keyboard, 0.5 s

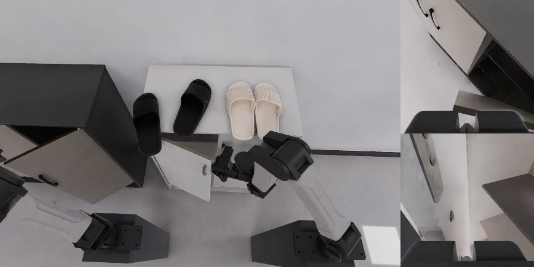R 27 906 303, -86 38 35, 39 3 92, 0. L -662 706 274, -32 86 40, 71 -6 70, 0. Camera 736, -1 89 46, 100 1 0

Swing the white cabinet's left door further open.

R> a12 f2 s23 k7 j2 L> a16 f26 w48 k7 q3 l4
